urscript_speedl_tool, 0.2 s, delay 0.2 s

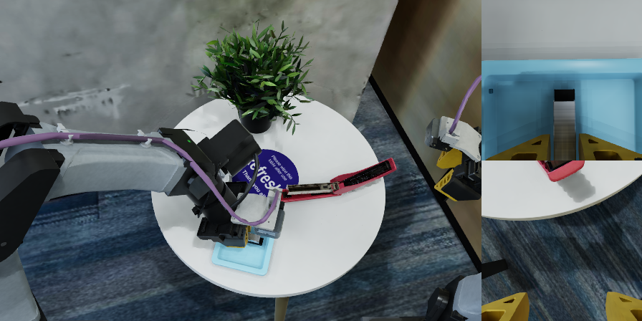R 356 630 375, -44 89 15, 32 0 95, 42. L 15 697 294, 42 90 -12, -24 -2 -97, 13. Camera 718, 1 84 54, 100 -1 0

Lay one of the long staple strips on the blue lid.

speedl(in_tool([0.000, 0.000, 0.000, 0.00, 0.00, 0.00]), a=5) # right
rq_move(139) # right
speedl(in_tool([0.033, -0.010, -0.048, 0.11, 0.11, 0.07]), a=5) # left
rq_move(182) # left
